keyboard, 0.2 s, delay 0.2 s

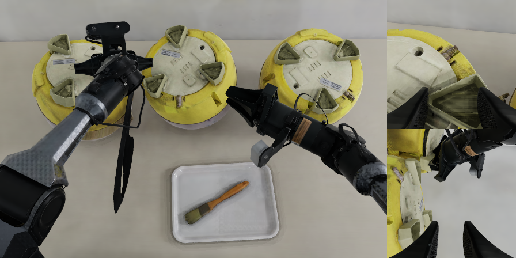R 59 572 346, -83 5 55, -7 -100 -1, 24. L -214 642 491, -31 69 65, 95 21 23, 46. Camera 863, -3 90 44, 100 4 0

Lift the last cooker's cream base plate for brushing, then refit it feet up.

L> r1 x45
